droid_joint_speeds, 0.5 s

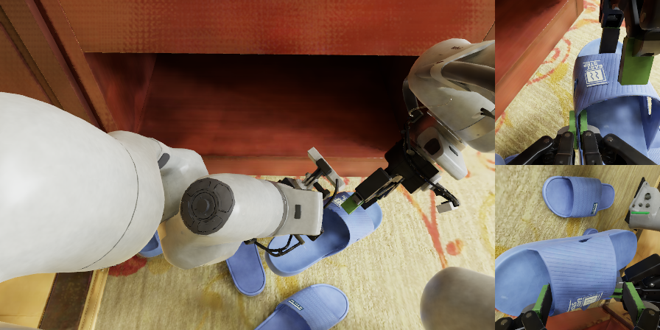R joints -32 -26 27 -158 47 99 116, 268 -183 196, -29 63 -72, -41 60 69, 87. L joints -13 -9 -34 -166 29 201 -18, 280 -102 182, 36 -55 -75, -86 -50 -5, 6. Camera -46 47 801, 58 -4 -81, -6 -100 0

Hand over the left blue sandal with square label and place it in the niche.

[0.04, 0.02, 0.06, -0.06, 0.08, 0.09, -0.02, 0.00, 0.00, 0.00, 0.00, 0.00, -0.01, 0.00, 0.01, 1.00]
